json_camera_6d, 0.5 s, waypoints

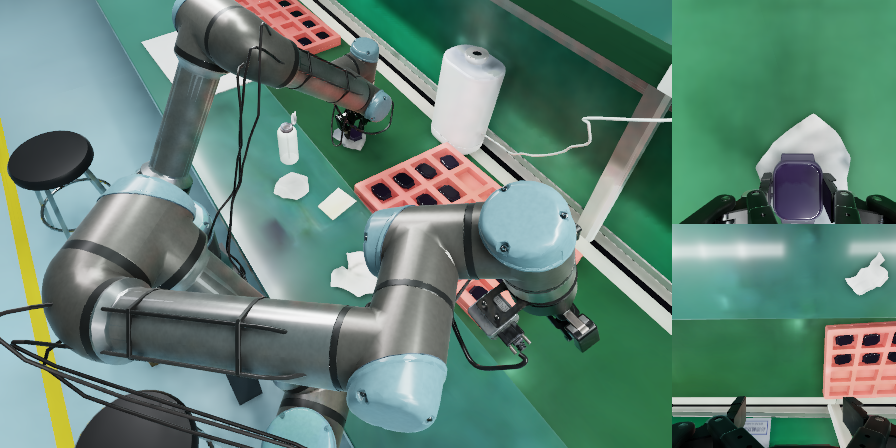R 293 116 670, 42 38 82, -49 -67 56, 87. L 56 -288 1521, -7 54 84, -86 39 -33, 47. Camera 1011, 0 -63 -78
{"right": {"position": [0.293, 0.116, 0.670], "rotation": [-0.762, 0.641, 0.096, -0.491, -0.668, 0.560], "gripper": 0.087}, "left": {"position": [0.056, -0.288, 1.521], "rotation": [0.507, 0.741, -0.440, -0.859, 0.395, -0.326], "gripper": 0.047}}

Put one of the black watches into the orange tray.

{"right": {"position": [0.293, 0.116, 0.670], "rotation": [-0.762, 0.641, 0.096, -0.491, -0.668, 0.560], "gripper": 0.087}, "left": {"position": [0.067, -0.303, 1.484], "rotation": [0.507, 0.741, -0.440, -0.860, 0.395, -0.325], "gripper": 0.006}}
